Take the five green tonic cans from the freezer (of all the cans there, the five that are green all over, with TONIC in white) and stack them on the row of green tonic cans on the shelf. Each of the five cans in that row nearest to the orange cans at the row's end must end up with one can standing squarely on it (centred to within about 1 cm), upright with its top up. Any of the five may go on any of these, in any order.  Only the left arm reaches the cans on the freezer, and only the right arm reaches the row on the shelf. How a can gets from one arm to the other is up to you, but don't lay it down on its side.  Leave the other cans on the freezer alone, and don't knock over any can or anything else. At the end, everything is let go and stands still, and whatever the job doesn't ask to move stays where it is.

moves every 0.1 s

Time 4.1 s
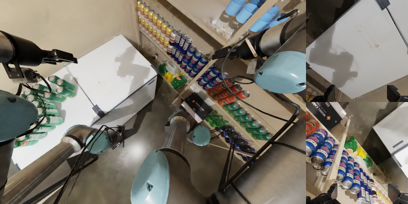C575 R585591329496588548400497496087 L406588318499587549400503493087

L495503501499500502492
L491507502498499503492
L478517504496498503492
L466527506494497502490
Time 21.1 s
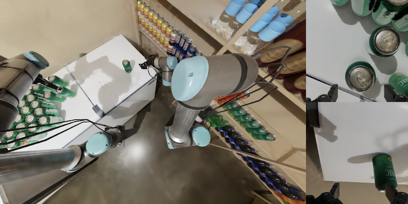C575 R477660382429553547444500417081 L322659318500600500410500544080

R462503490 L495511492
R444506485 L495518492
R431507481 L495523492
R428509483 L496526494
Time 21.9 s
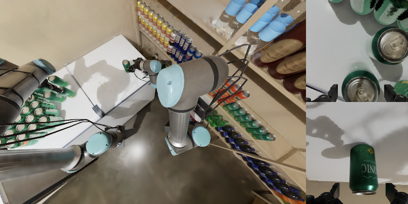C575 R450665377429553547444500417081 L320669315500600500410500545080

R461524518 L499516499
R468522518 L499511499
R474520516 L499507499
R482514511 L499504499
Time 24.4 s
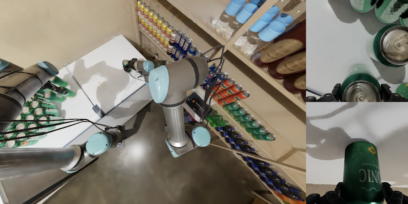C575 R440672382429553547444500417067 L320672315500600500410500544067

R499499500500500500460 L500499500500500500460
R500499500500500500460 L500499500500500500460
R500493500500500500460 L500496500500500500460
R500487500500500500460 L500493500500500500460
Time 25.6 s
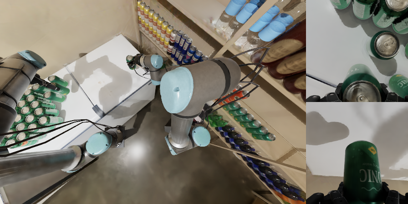C575 R457654378430553548443500418063 L322655316501600499410501544063

R611484470500503500490 L548472525
R614485469500503500490 L560482531
R616486468500504500490 L569491536
R616487468500504500490 L576497538
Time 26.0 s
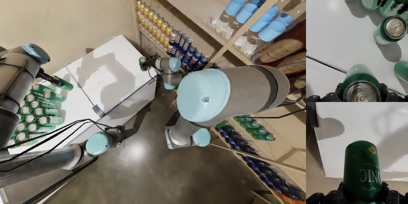C575 R484651371432553550441500419063 L335650323500600500410500544063

R616487468500504500490 L579501540
R616487467501503500490 L581502541
R616487467501503501490 L582503541
R616487467501503501490 L582503542
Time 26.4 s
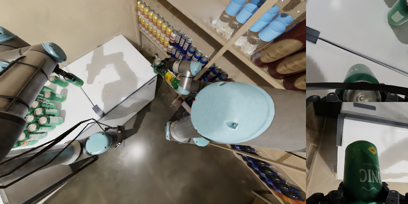C575 R512647364433554552439500421063 L354650333500600499410501544063

R615488466500504501490 L582503541
R614488464500504501490 L582503541
R610490461500505501490 L583503541
R607491458501505501490 L583503542
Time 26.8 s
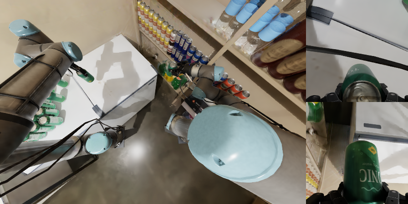C575 R540645356435554553436500423063 L374650343500600499410500544063

R604492454501505501490 L583503542
R603493450501505501490 L582503543
R602494445501506501490 L582503543
R602495440501506501490 L582503542
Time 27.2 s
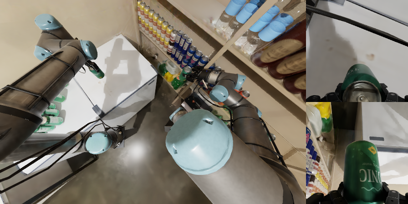C575 R566644345437554556433500426063 L393651353500600499410500544063

R600496434501507501490 L583503542
R598497431501507501490 L583503542
R594499426501507501490 L583503542
R592501423501508501490 L583503542
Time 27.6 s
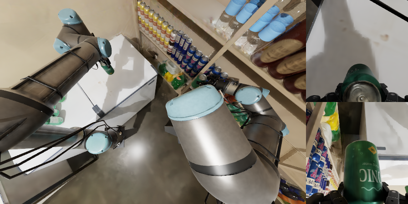C575 R590644329441554560429500430063 L412652363500600500410500544063

R589503419501508501490 L583503542
R587505417501509500490 L583503542
R588506417501511500490 L583503542
R589507417501514500490 L583504542
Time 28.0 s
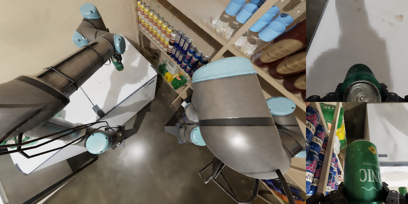C575 R612645309445553565424500435063 L432652373500600500410500544063

R592509420501519500490 L583507542
R595510423500523500490 L582509541
R599511429500530500490 L576518538
R602512435500535500490 L570526535
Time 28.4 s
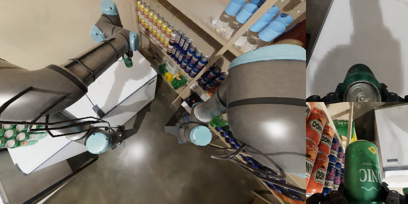C575 R635647291458553574413500450063 L451654383500600500410500544063

R597512444500538500490 L557531528
R592511453500538500490 L547534523
R573509464500532500490 L533530516
R557506474501526500490 L523525511
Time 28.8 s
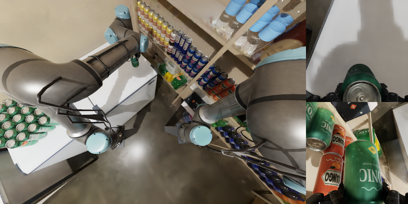C575 R656649280482554582402500478063 L463662389500600499410500544063

R536504483501517500490 L514518507
R522503490501510501490 L509511504
R511502495501506501490 L505506503
R506501497 L504503502
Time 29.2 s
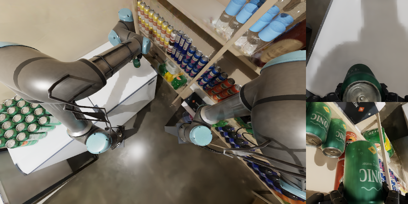C575 R663650277491553584401500489063 L465665390500600499410500544063

R503501499 L503502501
L502501501
hold
hold
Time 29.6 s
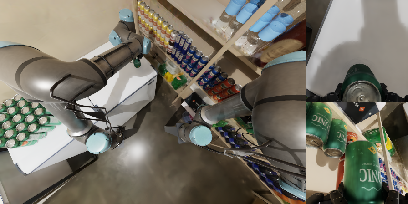C575 R664650276492553585400500491063 L466665390500600499410500544063

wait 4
R504500504 L499502499
R509500508 L499504499
R522500520 L499507499
R535500530 L499511499
R542501540 L499513499
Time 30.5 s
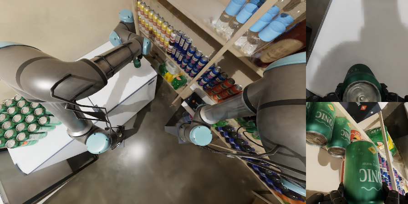C575 R668651280492553585400500491063 L466666390500600500410500544063

R547501546 L499514499
R541505543 L500515499
R534508538 L500515499
R523511527 L500514499
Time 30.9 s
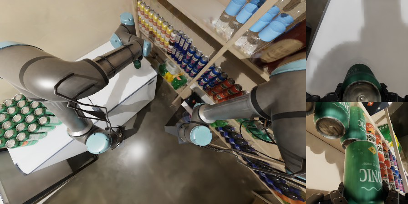C575 R678652290492553585400499491063 L466669390500600500410500544063

R514513518 L499513499
R508510510 L499510499
R504507505 L499507499
R502504503 L499505499
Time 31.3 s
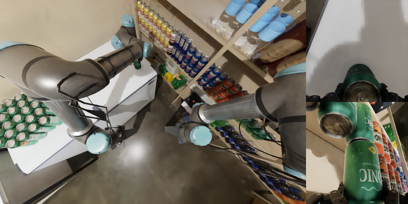C575 R680654293492553585400500491063 L466671390500600500410500544063

R501502501 L499503499
R500501501 L499502499
L500501500
hold
